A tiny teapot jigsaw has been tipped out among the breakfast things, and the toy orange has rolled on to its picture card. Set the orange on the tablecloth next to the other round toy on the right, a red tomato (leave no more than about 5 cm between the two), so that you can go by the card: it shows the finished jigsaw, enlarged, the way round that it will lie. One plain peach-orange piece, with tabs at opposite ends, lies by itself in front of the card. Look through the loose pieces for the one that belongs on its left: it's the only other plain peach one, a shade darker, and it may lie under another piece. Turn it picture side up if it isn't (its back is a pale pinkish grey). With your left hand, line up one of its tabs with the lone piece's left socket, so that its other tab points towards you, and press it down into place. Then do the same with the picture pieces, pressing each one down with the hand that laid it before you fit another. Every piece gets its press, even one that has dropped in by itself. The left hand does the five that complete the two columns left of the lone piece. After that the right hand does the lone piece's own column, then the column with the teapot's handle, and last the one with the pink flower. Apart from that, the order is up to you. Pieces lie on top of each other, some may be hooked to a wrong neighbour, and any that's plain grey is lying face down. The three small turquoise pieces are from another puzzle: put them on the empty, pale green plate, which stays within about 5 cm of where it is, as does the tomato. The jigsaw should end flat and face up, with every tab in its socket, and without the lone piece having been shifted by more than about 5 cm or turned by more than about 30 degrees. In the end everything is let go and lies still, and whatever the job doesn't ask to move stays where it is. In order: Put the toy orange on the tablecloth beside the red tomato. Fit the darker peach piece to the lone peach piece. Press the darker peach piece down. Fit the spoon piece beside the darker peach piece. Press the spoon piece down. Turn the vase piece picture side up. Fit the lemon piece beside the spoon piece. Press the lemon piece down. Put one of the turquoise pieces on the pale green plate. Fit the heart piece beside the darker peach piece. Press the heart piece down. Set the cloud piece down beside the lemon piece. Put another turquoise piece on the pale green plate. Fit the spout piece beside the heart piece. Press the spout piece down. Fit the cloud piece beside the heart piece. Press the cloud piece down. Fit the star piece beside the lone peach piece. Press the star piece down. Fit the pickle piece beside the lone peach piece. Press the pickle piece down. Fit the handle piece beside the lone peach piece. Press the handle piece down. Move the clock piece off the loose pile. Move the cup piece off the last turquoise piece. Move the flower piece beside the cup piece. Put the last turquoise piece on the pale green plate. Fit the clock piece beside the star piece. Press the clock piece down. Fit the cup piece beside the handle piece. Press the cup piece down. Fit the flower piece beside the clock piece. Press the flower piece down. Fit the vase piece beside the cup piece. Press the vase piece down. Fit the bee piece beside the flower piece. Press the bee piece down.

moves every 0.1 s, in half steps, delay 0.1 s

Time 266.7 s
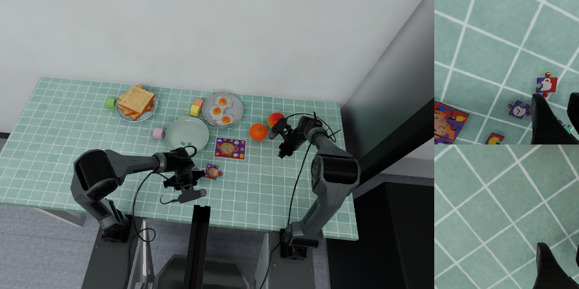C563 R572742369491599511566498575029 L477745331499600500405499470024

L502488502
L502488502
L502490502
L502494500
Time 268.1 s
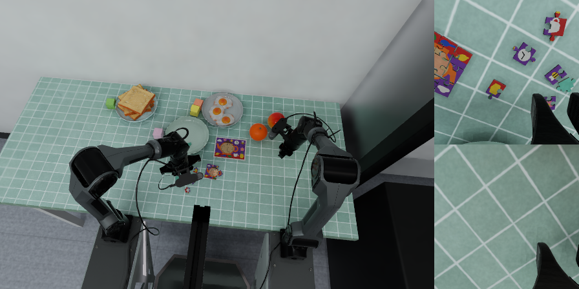C563 R572742369491599511566498575029 L473740346500600502408501462024

L477534532496492502500
L496530498
L501528492
L499524490
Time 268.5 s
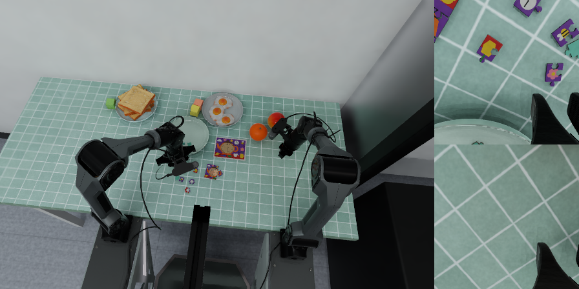C563 R572742369491599511566498575029 L468744353499600501409499458024

L499520492
L499516494
L499514494
L499514494
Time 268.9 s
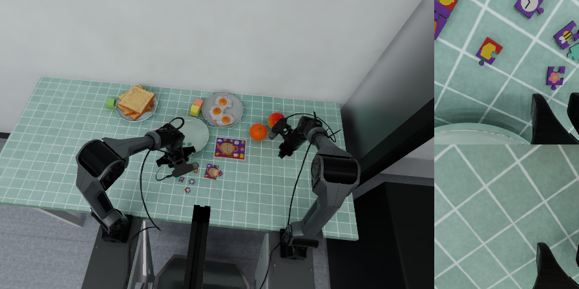C563 R572742369491599511566498575029 L468744353499600501409500458024

L499514494
L500512496
L502508498
hold
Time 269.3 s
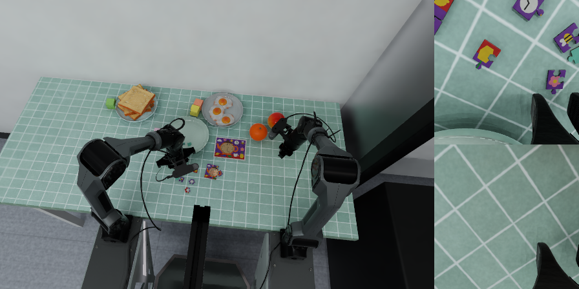C563 R572742369491599511566498575029 L468746353499600500409499458024

hold
hold
hold
hold
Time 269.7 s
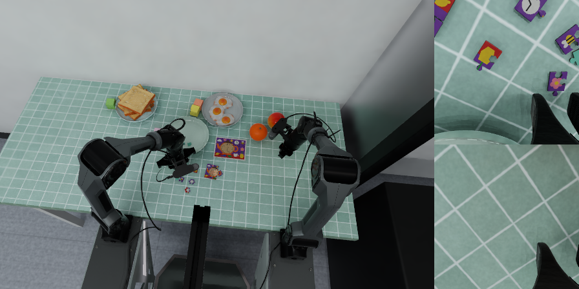C563 R572742369491599511566498575029 L468746353499600500410499457024

L499504494
L499510492
L499510492
L499510492
L499512492
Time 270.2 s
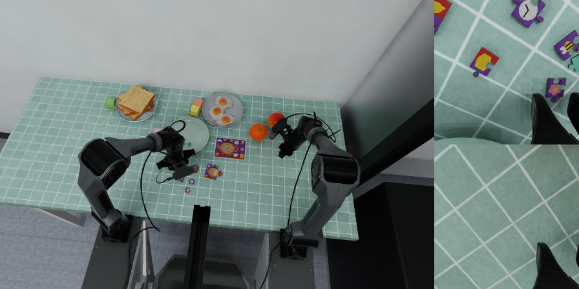C563 R572742369491599511566498575029 L468748351499600500410499457024

L499512494
L499512494
L500508496
L500504498
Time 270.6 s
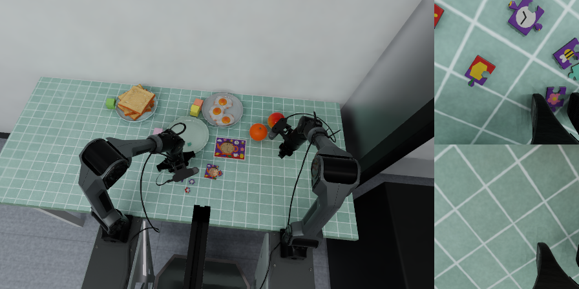C563 R572742369491599511566498575029 L468749350499600500410499457024

hold
hold
L500502500500500500488
L500502500500500500488
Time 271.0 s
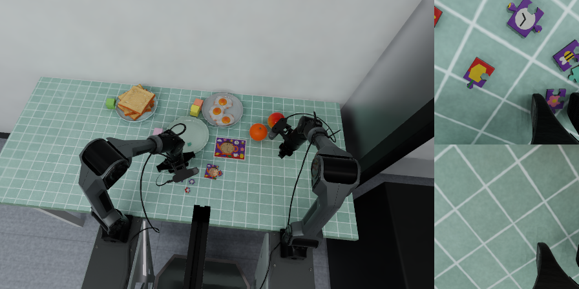C563 R572742369491599511566498575029 L468750350499600500410499457022

L500500500500500500493
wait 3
L500496500
L500492500
L500482500
L502470502
L502460502
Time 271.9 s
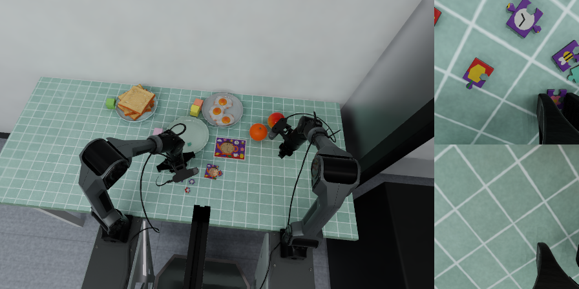C563 R572742369491599511566498575029 L468750350499600499410499457014

L502450502
L502460502
L502472502
L502480502
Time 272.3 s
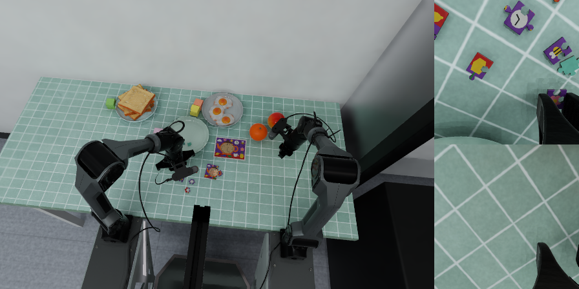C563 R572742369491599511566498575029 L468745350498600499410498457014

L502482504
L502484504
L502484504
L502486504
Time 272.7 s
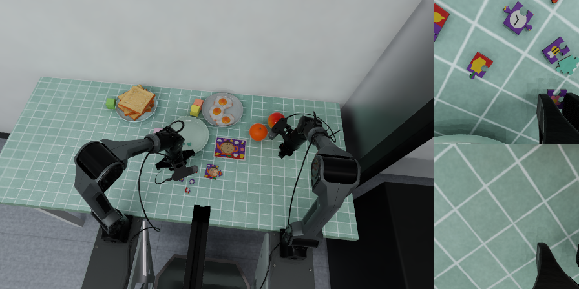C563 R572742369491599511566498575029 L468745350498600499410498457014

L500492502
hold
hold
hold
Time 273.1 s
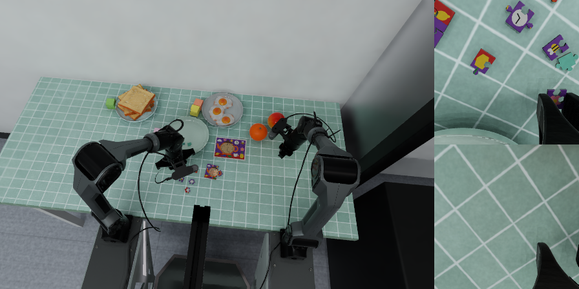C563 R572742369491599511566498575029 L468743350499600500410499457014

hold
L522494476500508500500
L541486452500518500500
L568490419500530500500
L584498399500536500500
L581512404500534500500
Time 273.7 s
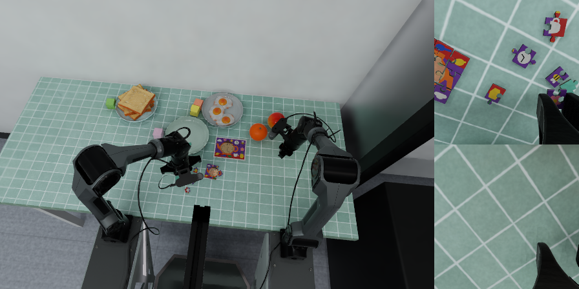C563 R572742369491599511566498575029 L474742343499600500406499465014

L572524414502530500500
L543538451500518502500
L522546480502508500500
L510542501
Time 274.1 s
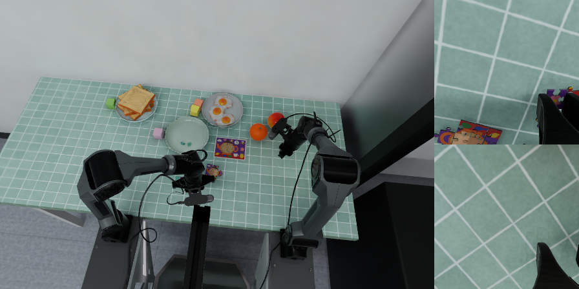C563 R572742369491599511566498575029 L486744328499600499401498483014

L504536504
L498528502
L496520500
L496516500
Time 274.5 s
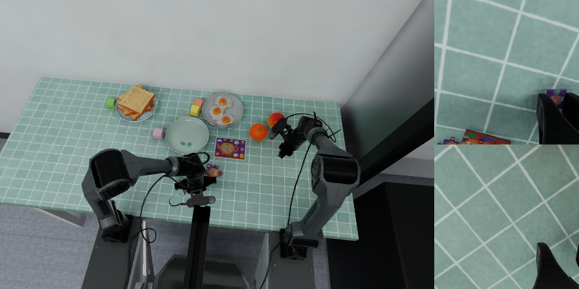C563 R572742369491599511566498575029 L487748328501600500402501483014

L496514502
L496514502
L496514500
L496512500
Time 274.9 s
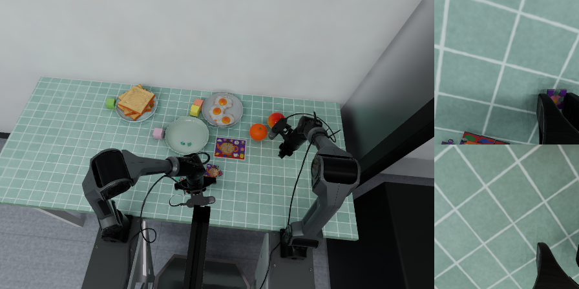C563 R572742369491599511566498575029 L487748328500600500402500483014

L498506500
hold
hold
hold
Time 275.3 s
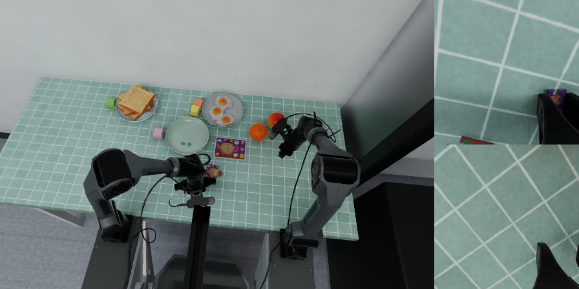C563 R572742369491599511566498575029 L487749328500600500401500483014

hold
L500500500500500500507
L500500500500500500507
L500500500500500500505
hold
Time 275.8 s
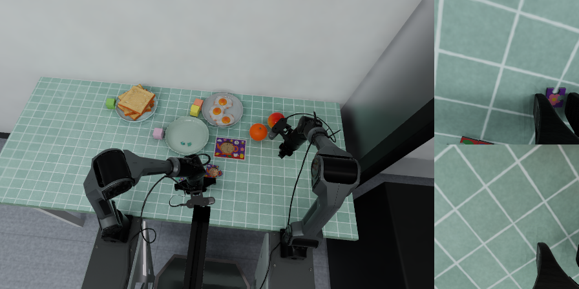C563 R572742369491599511566498575029 L487749328500600500401500483020

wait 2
L500496500
L500492500
L500484500
L500474500
L500464500
L502456502
L502464502
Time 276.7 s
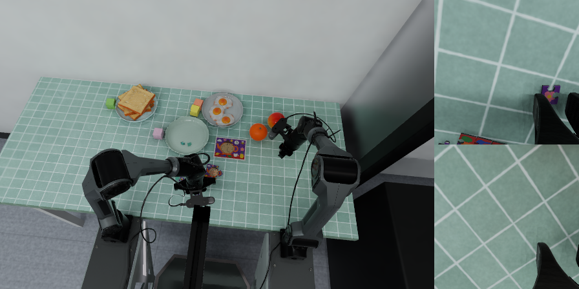C563 R572742369491599511566498575029 L486747328499600500401499483020

L502474502
L502482502
L502484502
L504484502
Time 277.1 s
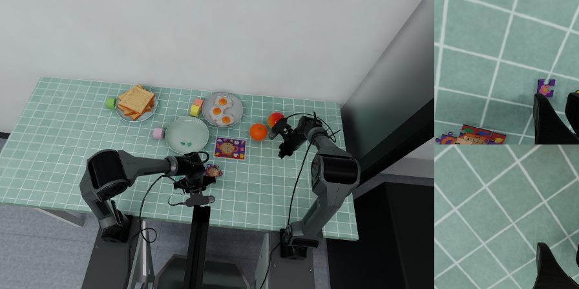C563 R572742369491599511566498575029 L486745328499600500401499483020

L504484502
L504488502
L502494502
hold
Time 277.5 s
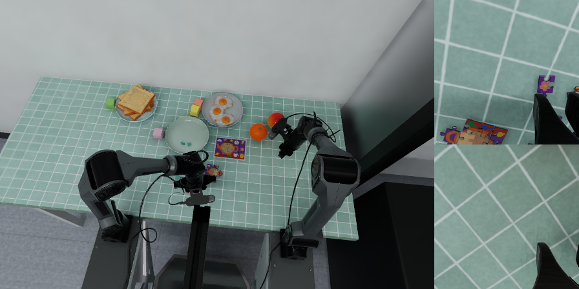C563 R572742369491599511566498575029 L487744328499600500401500483020

hold
hold
L485492514500484500507
L471486527500468500507
L448486547498442500505
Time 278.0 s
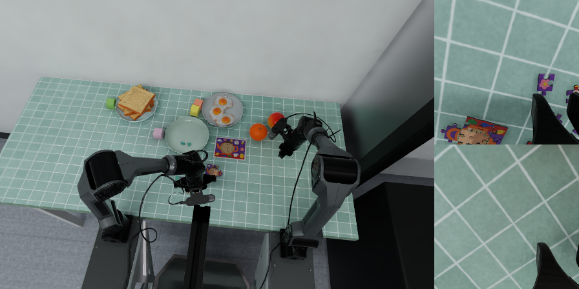C563 R572742369491599511566498575029 L486742329500600501402500480025

L430492559498422502500
L418502564496412502500
L418510564496408500500
L429518553496420500500
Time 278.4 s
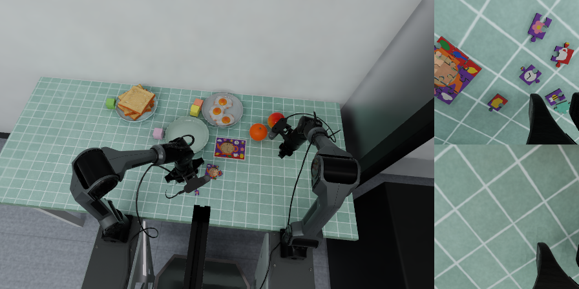C563 R572742369491599511566498575029 L476740340499600501417500444028

L444524544498434498500
L470526521498458496500
L488528503500478496500
L497528490498490498500
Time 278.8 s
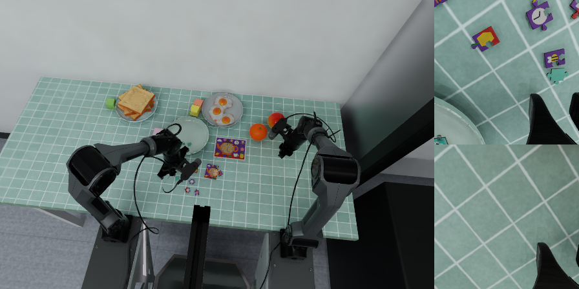C563 R572742369491599511566498575029 L466742347498600500439499421028

L499528486498494498500
L501522490
L501518492
L503516494
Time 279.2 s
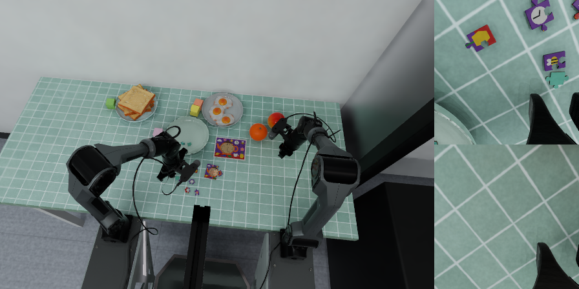C563 R572742369491599511566498575029 L466744346499600501441500420028

L503514494
L501514494
L501514494
L501512494
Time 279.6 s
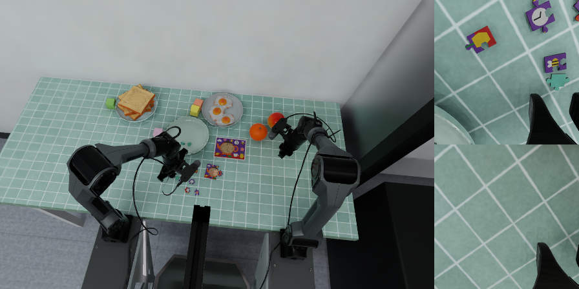C563 R572742369491599511566498575029 L466745345499600500441500419028

L502508498
L500504498
L500500500
hold
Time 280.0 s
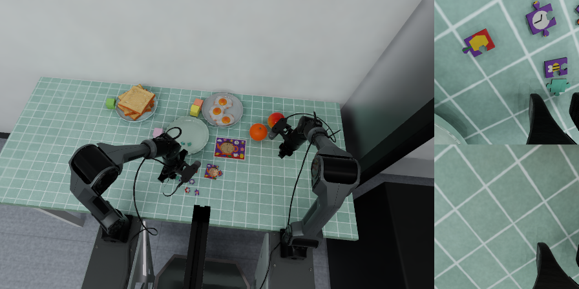C563 R572742369491599511566498575029 L466746345499600500442499418028

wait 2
L500504496
L499510494
L501510494
L501512494
L499512492
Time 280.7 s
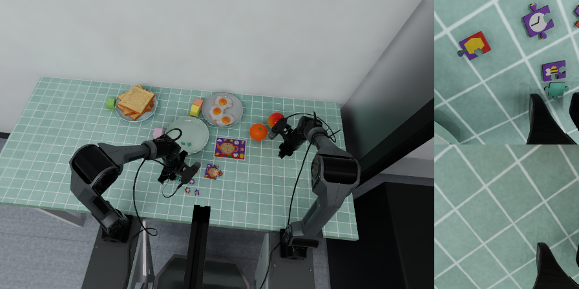C563 R572742369491599511566498575029 L466747344499600499442499418028

L499514492
L499514492
L500510496
L500506498
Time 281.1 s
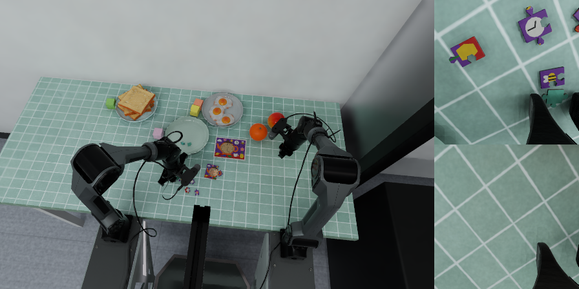C563 R572742369491599511566498575029 L466749343499600499442499418028

hold
hold
hold
L500502498500498500491
L500502498500498500491
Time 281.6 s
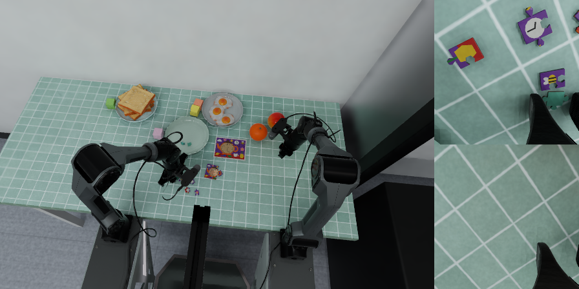C563 R572742369491599511566498575029 L466750343499600500442499418026

L500500500500498500494
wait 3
L500496502
L500492500
L500482500
L500472500
L502460502
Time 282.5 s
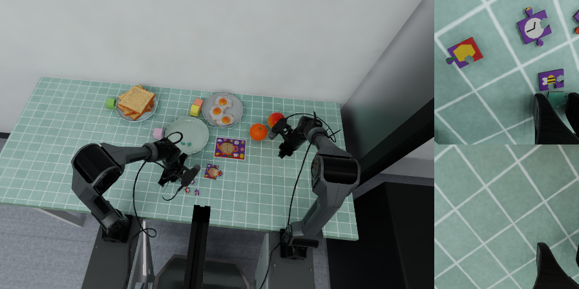C563 R572742369491599511566498575029 L466750343499600499443499418020

L502450502
L502460502
L500474502
L500482500
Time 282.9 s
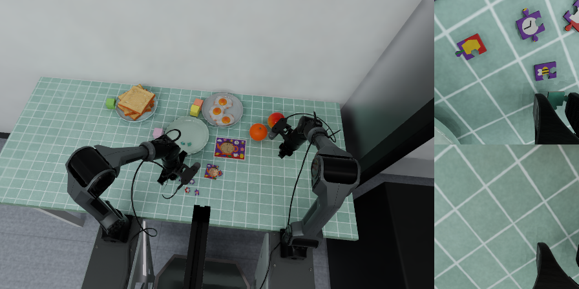C563 R572742369491599511566498575029 L466745343499600500443499418020

L500484502
L500484502
L502486502
L502488502
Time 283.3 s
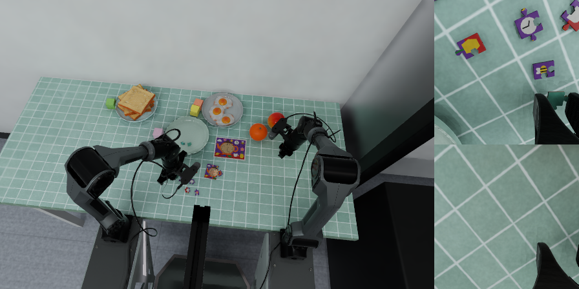C563 R572742369491599511566498575029 L466745343499600499443499418020

L500494502
hold
hold
hold
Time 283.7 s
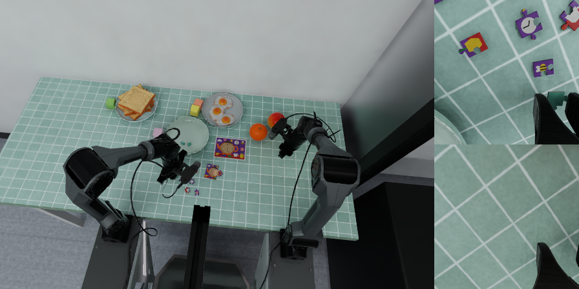C563 R572742369491599511566498575029 L466743343499600500443499418020

L499482514500486500500
L501466528500472500500
L499460550500448500500
L498462564498430500500
L496470581498412500500
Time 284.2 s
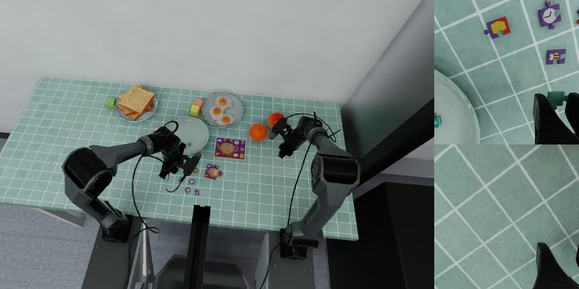C563 R572742369491599511566498575029 L467738349500600501458501409020

L497480589496400500500
L495490595494392501500
L496496597494388499500
L496504599494388499500
